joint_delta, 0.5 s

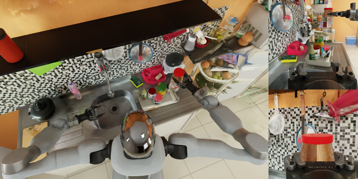R joints -37 -19 -17 116 98 21 -23, 503 -319 346, 83 56 0, 56 -83 0, 79. L joints 31 28 46 -120 -81 -32 48, 320 242 209, 46 -86 -21, -88 -47 0, 66. Camera -177 11 1243, 54 -1 -84, -5 -100 -2

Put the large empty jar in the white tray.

R493507489495490515499481 L500500500500500500500501
